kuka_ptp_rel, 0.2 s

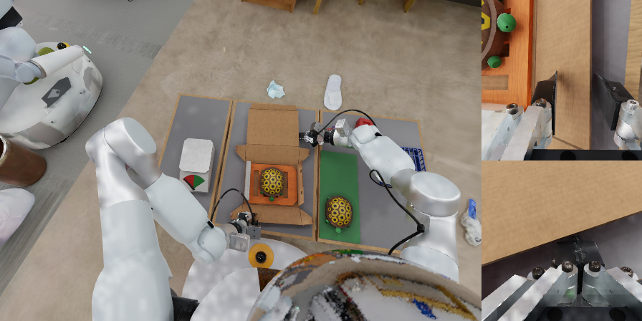R joints 7 63 -77 34 67 18 -52, 636 -100 255, 22 79 -57, 96 -27 0, 0. L joints -25 -60 126 -131 -58 19 -54, 241 37 266, 42 -43 -80, -90 -7 -43, 32. Camera 129 67 1183, 36 6 -93, 14 -99 -1

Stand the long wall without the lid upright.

R: PTP_REL {A1 0.01, A2 0.02, A3 0.08, A4 -0.05, A5 -0.04, A6 -0.04, A7 -0.07}
L: PTP_REL {A1 -7.40, A2 1.67, A3 -1.09, A4 -1.00, A5 -3.85, A6 -1.82, A7 10.40}
L: GRIP(32.3)
